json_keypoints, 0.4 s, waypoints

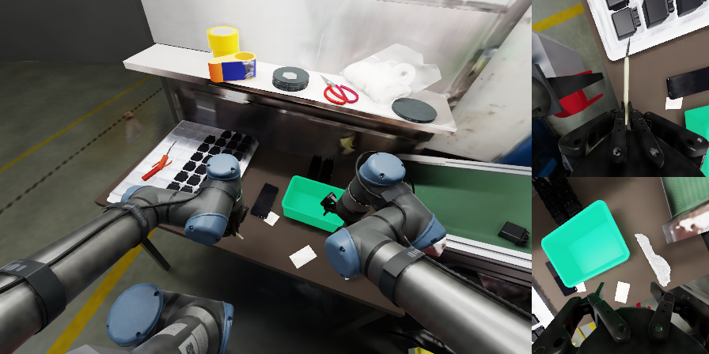R 407 -93 152, 13 6 -99, -48 -87 -12, 87. L 296 214 104, 0 0 -100, 95 -31 0, 7. Camera -6 20 778, 63 19 -75, 33 -94 3
{"right": {"points": [391.5, -100.7, 270.9, 433.0, -46.7, 158.5, 381.8, -139.9, 145.9]}, "left": {"points": [296.0, 214.1, 224.0, 309.3, 210.0, 104.0, 283.3, 218.6, 104.0]}}

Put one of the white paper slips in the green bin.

{"right": {"points": [337.4, -24.8, 161.2, 372.3, 15.3, 41.1, 302.6, -66.0, 41.4]}, "left": {"points": [296.1, 213.9, 224.0, 305.8, 211.1, 104.0, 286.7, 217.4, 104.0]}}
